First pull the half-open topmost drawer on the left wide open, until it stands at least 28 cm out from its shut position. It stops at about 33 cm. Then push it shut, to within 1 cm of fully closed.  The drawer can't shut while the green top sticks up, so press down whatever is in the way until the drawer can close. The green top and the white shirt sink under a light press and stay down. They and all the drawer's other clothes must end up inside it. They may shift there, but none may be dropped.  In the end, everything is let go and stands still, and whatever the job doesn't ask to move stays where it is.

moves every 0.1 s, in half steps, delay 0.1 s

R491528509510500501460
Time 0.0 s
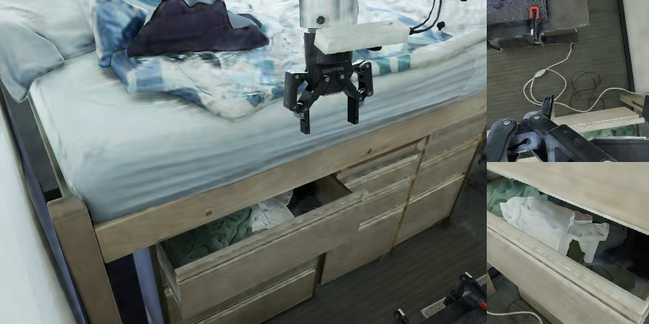C537 R535600404509596473406500466084e620533343

R481556518520498500460
R476578522528498502460
R476590524534498499460
R476592524538498499460
R478588524538500499460
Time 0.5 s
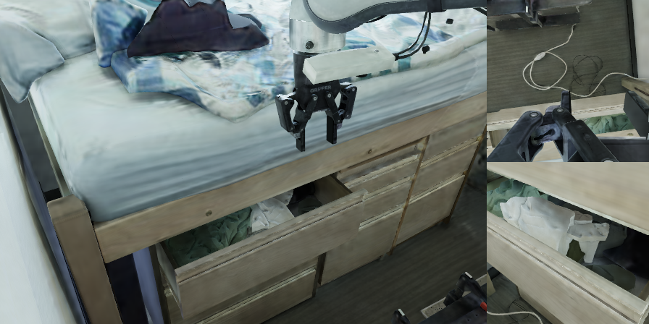C537 R530611408508599485407502464050e619533342

R480588524538500499460
R480586526538500501464
R478586526538500501474
R476588526536498501483
R474588526536498501491
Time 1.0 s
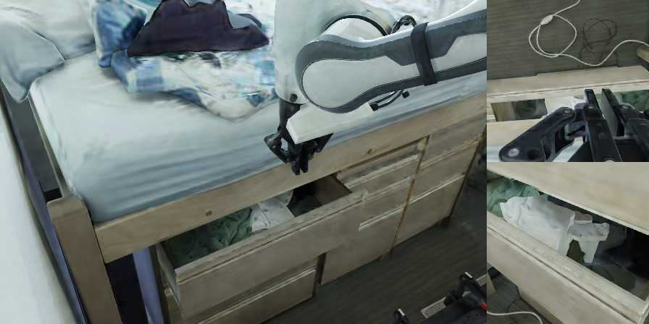C537 R525627412507599507407509464005e617533342

R474588528536498501500
R472588528536500501500
R470588530536500503500
R470586530534500503500
R468588531532500503500
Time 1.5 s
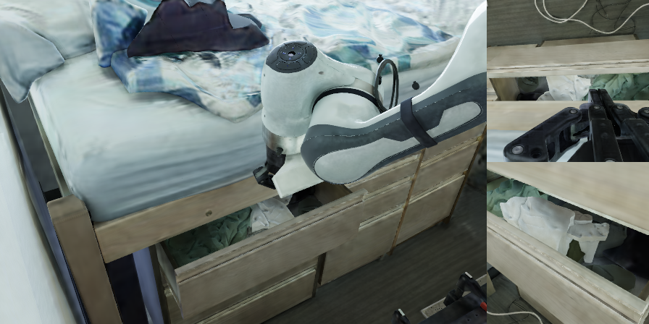C537 R520644417506595530408517466001e612534347

R466590531532498503500
R464588529533498505500
R462590529531498506500
R460590529531500506500
R456588530531500506500
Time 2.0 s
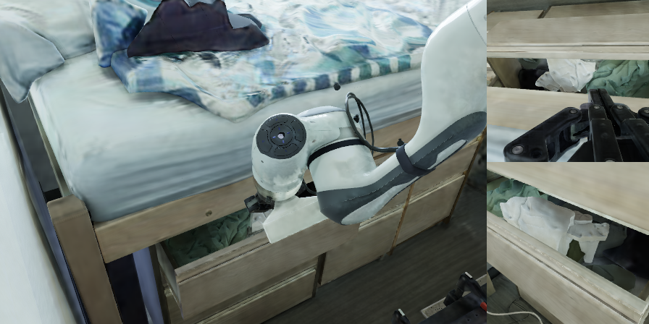C537 R516660422505586551408524469001e603537358

R451586534529500506500
R451584542527500506500
R454582548527500506500
R454582556523502506500
R457582560520502504500
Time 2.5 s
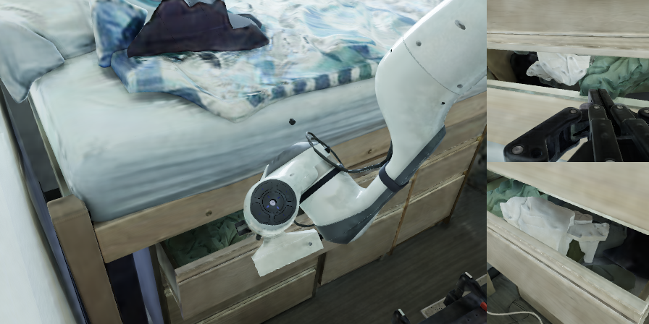C537 R510676427501577564408526471001e592544371

R457576560516502505500
R464556549514502505500
R468548545512502505500
R471538540512502505500
R473532536510500503500
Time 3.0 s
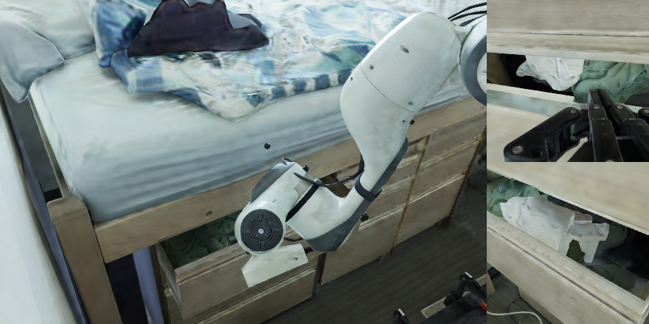C537 R505689435500572569407525473001e582554380

R477528532510500503500
R480522530510500503500
R482518526510500503500
R484514523508500501500
R486512521508500501500
